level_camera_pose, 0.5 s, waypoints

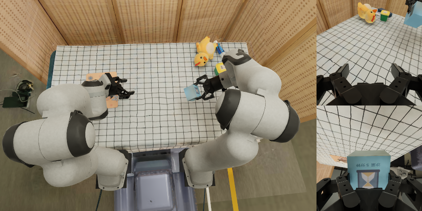R 224 992 415, -81 56 -17, 29 13 -95, 63. L -150 1004 452, 74 56 38, 52 -11 -85, 85. Camera 1170, 1 95 32, 100 -1 0
R556748354419556483529513405063 L462751363574556538552489415085

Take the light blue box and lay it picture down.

R518742361402514487513504401023 L478744362597515520521496402085
